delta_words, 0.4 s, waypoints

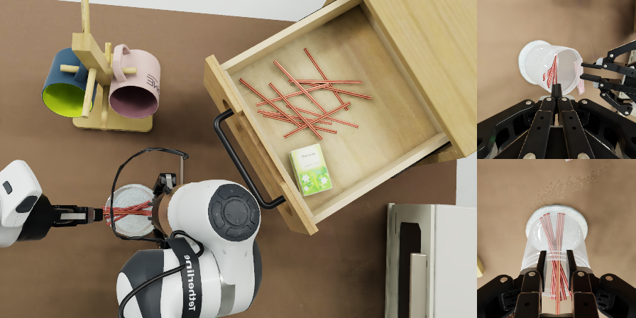R -76 903 -11, -35 94 1, 0 1 -100, 23. L -176 873 -17, 60 80 0, 80 -60 1, 2. Camera 1010, 9 99 10, 100 -9 0

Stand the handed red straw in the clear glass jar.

R right 2 down 11 near 4 tipaway 0 open 1 L right 11 down 8 away 4 tipright 1 open 14
